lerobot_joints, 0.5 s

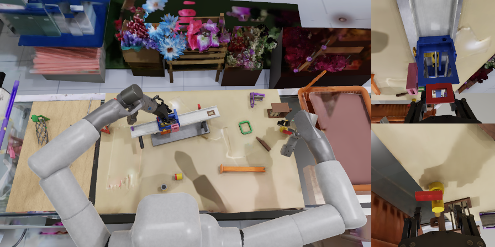R joints 116 75 -126 -80 -48 -51 35, 479 -523 58, 36 -12 -92, 34 94 1, 55. L joints -122 25 126 -77 96 -36 46, 504 16 160, 11 -49 -87, 97 23 0, 37. Camera 41 -40 1125, 40 -1 -92, -3 -100 -1
{"right_j1.pos": 116.4, "right_j2.pos": 75.0, "right_j3.pos": -125.7, "right_j4.pos": -79.7, "right_j5.pos": -48.1, "right_j6.pos": -51.4, "right_j7.pos": 34.6, "right_grip.pos": 76, "left_j1.pos": -122.4, "left_j2.pos": 25.2, "left_j3.pos": 126.0, "left_j4.pos": -77.1, "left_j5.pos": 95.9, "left_j6.pos": -35.6, "left_j7.pos": 46.0, "left_grip.pos": 51}

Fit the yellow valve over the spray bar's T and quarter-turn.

{"right_j1.pos": 116.4, "right_j2.pos": 75.0, "right_j3.pos": -125.7, "right_j4.pos": -79.7, "right_j5.pos": -48.1, "right_j6.pos": -51.4, "right_j7.pos": 34.6, "right_grip.pos": 75, "left_j1.pos": -125.1, "left_j2.pos": 26.4, "left_j3.pos": 126.4, "left_j4.pos": -77.0, "left_j5.pos": 96.8, "left_j6.pos": -36.3, "left_j7.pos": 49.3, "left_grip.pos": 51}
